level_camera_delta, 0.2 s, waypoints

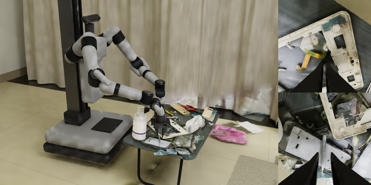R 116 784 1459, 1 100 1, 100 -1 3, 21. L 128 820 1687, 0 100 0, 2 0 100, 4. Camera 835, 0 34 94, 100 0 0

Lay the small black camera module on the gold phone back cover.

R500483515498492506501 L509470510501499499496
